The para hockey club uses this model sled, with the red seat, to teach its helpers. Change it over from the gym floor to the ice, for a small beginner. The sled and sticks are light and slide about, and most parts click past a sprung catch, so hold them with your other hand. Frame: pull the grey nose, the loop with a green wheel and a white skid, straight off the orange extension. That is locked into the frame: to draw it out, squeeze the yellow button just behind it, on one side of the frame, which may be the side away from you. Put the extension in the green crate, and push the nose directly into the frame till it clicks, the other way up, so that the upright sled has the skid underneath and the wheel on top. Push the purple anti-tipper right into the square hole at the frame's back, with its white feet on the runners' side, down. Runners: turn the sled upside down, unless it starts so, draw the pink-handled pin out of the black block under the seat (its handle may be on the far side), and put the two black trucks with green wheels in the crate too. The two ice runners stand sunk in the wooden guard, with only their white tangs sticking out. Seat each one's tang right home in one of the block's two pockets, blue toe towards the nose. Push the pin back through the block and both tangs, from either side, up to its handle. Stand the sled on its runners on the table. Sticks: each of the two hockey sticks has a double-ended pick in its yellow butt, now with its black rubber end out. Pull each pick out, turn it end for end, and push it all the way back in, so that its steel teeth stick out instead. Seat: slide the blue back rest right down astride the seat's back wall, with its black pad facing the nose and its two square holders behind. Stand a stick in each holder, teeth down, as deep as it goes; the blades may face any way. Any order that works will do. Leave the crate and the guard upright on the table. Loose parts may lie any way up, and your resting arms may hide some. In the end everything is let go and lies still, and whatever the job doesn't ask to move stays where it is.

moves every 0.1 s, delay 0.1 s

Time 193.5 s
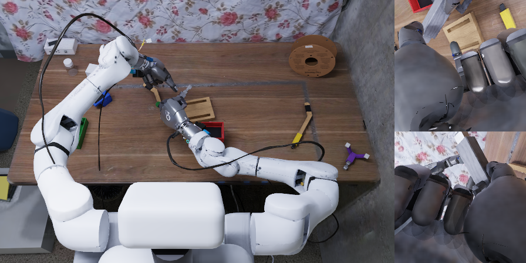C560 R476766431517544588573554459019e586733340 L474757441552562442482575564049e398709364

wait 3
L505505496
L508509492
L509511490
L506507493
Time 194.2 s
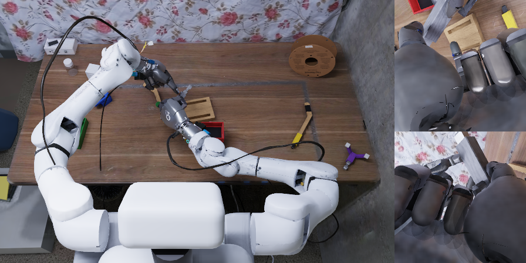C560 R476766431517544588573554459019e586733340 L477759439552562442482575564049e398711363

L505505495501500500493
L506504496501500500493
L505505495
L504505495
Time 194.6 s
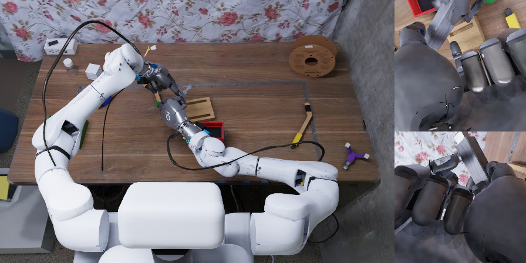C560 R476766431517544588573554459019e586733340 L478761437553563443482574565044e398713362

L505505495
L505505496
L504503497
L502501498500501500460
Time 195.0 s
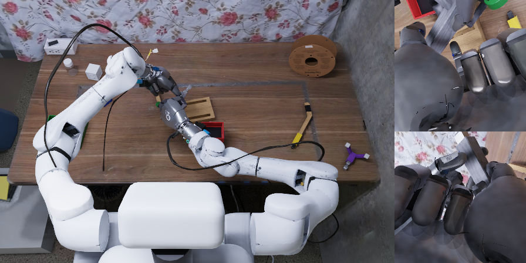C560 R476766431517544588573554459019e586733340 L480763435553563442482574564044e398714362

L501500500500501500460
L501500500500500500483
L500500500500500500483
L500500500500500500483
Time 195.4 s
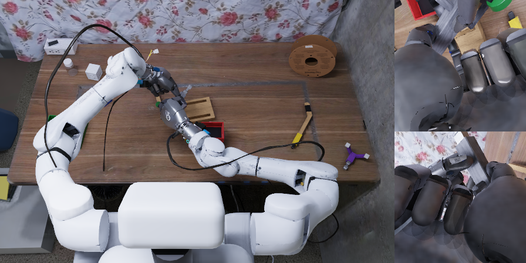C560 R476766431517544588573554459019e586733340 L480763435552563442482574564019e398714362

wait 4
R500500500500500500527
R500500500500500500527
R500500500500500500520
hold
hold
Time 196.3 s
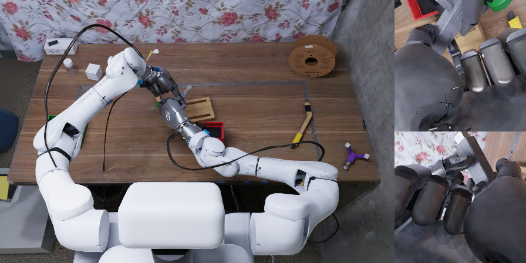C560 R476766431517544588573554459040e586733340 L480763435552563442482574565019e398714362

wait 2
R497493487
R495486474
R494487472
R499481482496501503500
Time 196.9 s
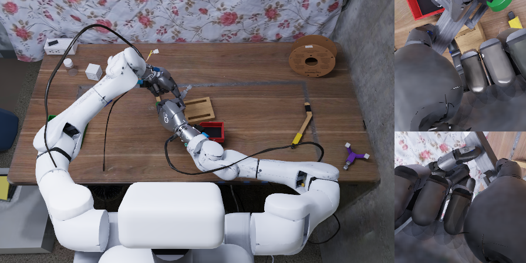C560 R475761424517543588573555459040e587732339 L480763435552563442482574565019e398714362

R504472490493503504500
R504461495493503505500
R503472498496502504500
R504473500496502504500 L492503498503502502490
